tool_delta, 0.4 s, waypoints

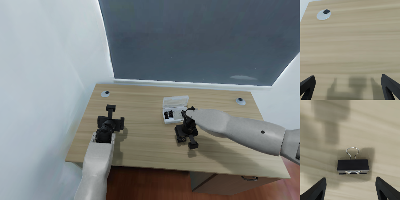R 194 789 374, 0 100 -1, -98 0 -18, 65. L -209 716 450, -6 60 80, 99 13 -2, 89. Base. Camera 841, 0 77 63, 100 0 0

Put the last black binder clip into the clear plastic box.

R501500517500500499501 L500500500500500500500 B500500500
